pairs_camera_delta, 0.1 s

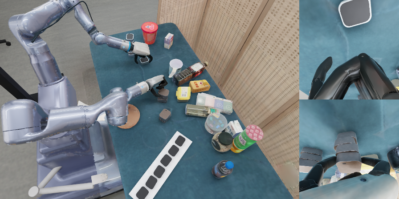R 67 -43 1013, 46 62 64, 39 -78 48, 46, tips 8 92 122, -3 130 144, -13 80 91, -31 83 85, -46 81 73. L -41 -239 1132, 5 72 70, 99 -10 4, 67, tips 15 86 127, 30 142 139, 33 73 86, 42 80 64, 58 79 56. Camera 907, 0 -53 -85

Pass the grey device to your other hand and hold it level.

R: position x=-2 y=-2 z=-8 grip=-20 index index_x=+0 index_y=+0 index_z=+0 | L: position x=+0 y=+25 z=-24 rotation rx=-3.4 ry=+4.5 rz=+6.1 grip=+7 thumb thumb_x=+0 thumb_y=+1 thumb_z=+0 index index_x=+0 index_y=-1 index_z=+0
